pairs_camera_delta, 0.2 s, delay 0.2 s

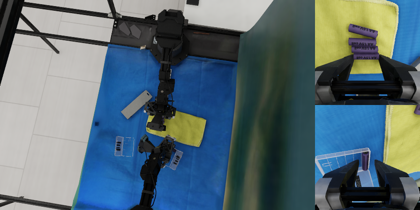R 62 219 1256, 32 -3 95, 35 -92 -15, 30. L 11 51 1291, -4 35 94, -98 -20 3, 48. Camera 1302, 0 -18 -98

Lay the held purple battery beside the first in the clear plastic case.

R: position x=-11 y=-16 z=-73 rotation rx=+4.1 ry=-0.7 rz=-2.9 grip=+1 | L: position x=-4 y=+1 z=-68 rotation rx=-6.3 ry=-1.2 rz=-0.2 grip=-6
